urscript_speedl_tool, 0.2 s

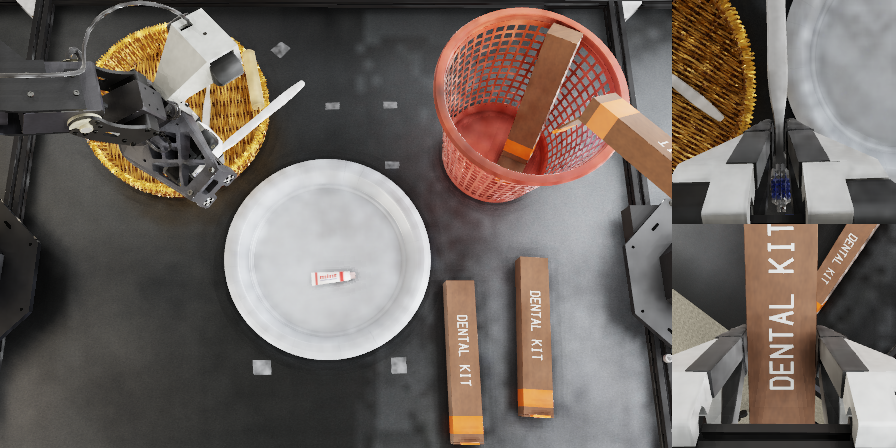R 304 477 165, -46 88 -13, 79 47 39, 34. L -132 664 271, 32 94 13, 66 -12 -75, 6. Camera 803, 1 96 28, 100 -1 0

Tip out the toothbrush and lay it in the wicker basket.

speedl(in_tool([0.161, 0.028, -0.021, -0.01, -0.27, 1.29]), a=5) # right
rq_move(255) # right
speedl(in_tool([-0.003, -0.123, 0.006, 0.41, 0.02, -1.02]), a=5) # left
rq_move(255) # left
